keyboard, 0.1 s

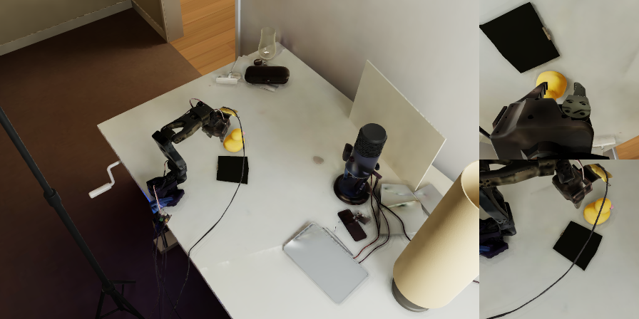R -65 1010 868, 17 97 17, -87 7 49, 33. Camera 1097, 1 79 61, 100 -1 0

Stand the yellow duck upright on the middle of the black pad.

> d6 r1 w5 i1 e9 j2 z11
